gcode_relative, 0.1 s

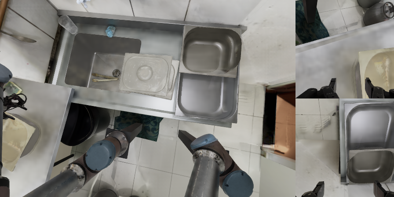R 378 -346 418, 47 3 -88, 0 100 3, 88. L 111 768 207, -38 14 -92, -85 35 40, 56. Camera 232 66 752, 10 10 -99, 16 -98 -9

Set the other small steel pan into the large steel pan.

T2 G91 G1 X-2.7 Y21.3 Z-3.7 A0.1 B0.0 C0.8 S56.9
